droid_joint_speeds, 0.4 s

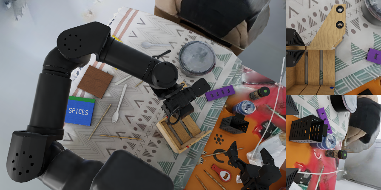R joints 28 -11 -36 -155 -6 68 44, 370 -345 134, 77 22 -60, 27 -96 -1, 108. L joints -101 22 -105 -106 173 32 74, 336 -33 140, -1 0 -100, -46 -89 0, 7. Camera 164 18 1035, 19 11 -98, 49 -87 0

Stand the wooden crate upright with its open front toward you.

[0.00, 0.00, 0.00, 0.00, 0.00, 0.00, 0.00, 0.00, -0.09, 0.01, 0.04, -0.01, 0.14, 0.03, 0.07, 1.00]
